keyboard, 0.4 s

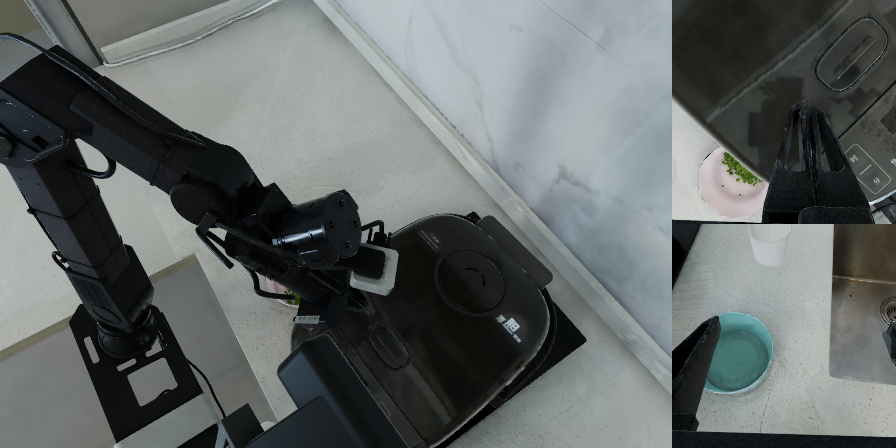R 170 580 -273, 73 41 54, 60 -2 -80, 101. L 30 522 160, 59 80 -12, -20 0 -98, 0. Camera 768, 0 89 46, 100 0 0

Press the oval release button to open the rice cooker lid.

L> d29 f6 s34 i1 e1 j2
